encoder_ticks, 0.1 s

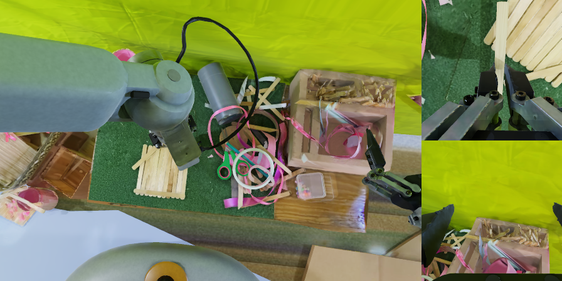R joints -96 63 72 134 41 -33 -23, 419 -348 285, 94 22 -26, 22 -97 -2, 92. L joints -40 -78 98 -91 -19 13 54, 415 5 25, -1 1 -100, -52 85 1, 9. Camera 272 -83 757, 20 2 -98, 10 -100 0
955,2763,2872,3573,2511,1669,1784,92,1592,1163,3165,1013,1837,2193,2657,9

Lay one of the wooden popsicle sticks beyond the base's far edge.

955,2763,2872,3573,2511,1669,1784,92,1603,1165,3151,1053,1857,2154,2672,3
